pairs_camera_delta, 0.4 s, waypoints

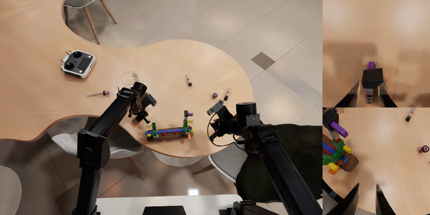R 223 65 767, -38 -5 93, 79 -54 29, 22. L -114 38 946, 5 33 94, 63 72 -29, 27. Camera 877, -1 -48 -88

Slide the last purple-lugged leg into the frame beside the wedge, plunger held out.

R: grip=+1 | L: position x=+1 y=+1 z=+3 rotation rx=-0.1 ry=+0.0 rz=+0.0 grip=+1
